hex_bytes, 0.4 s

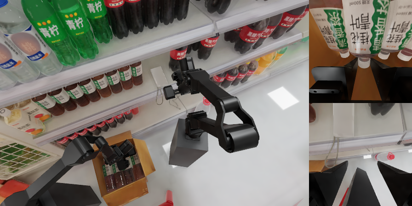R 121 652 446, -12 91 40, 95 0 30, 74. L -216 1013 219, -1 95 30, -94 9 -31, 26. Camera 1083, -1 86 50, 100 1 0

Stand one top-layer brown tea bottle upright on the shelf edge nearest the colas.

80080080080080080023C76487B57B7517C97B6C36
